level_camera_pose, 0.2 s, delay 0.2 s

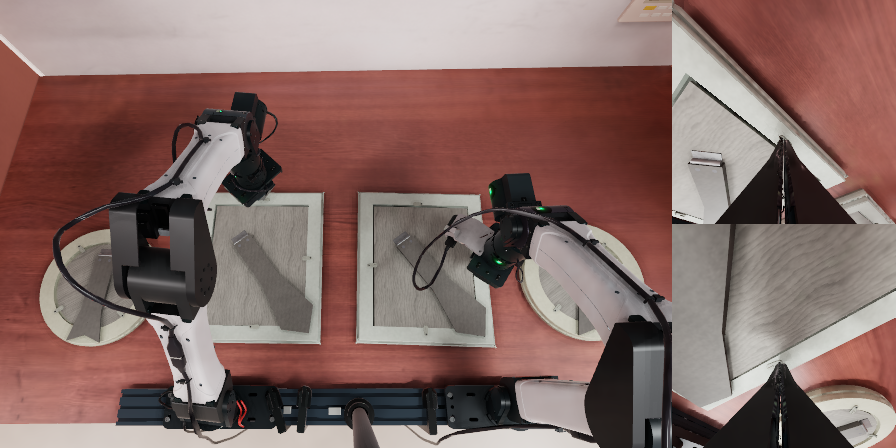R 274 755 190, 0 100 3, 58 -2 82, 0. L -170 753 345, 0 100 2, 69 -2 72, 0. Camera 795, -1 94 34, 100 2 0
R568689297500600503558498582000 L458688336500600502569498572000

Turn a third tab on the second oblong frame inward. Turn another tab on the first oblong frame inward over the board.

R568694295501600493569504573000 L457695334499600494581504559000
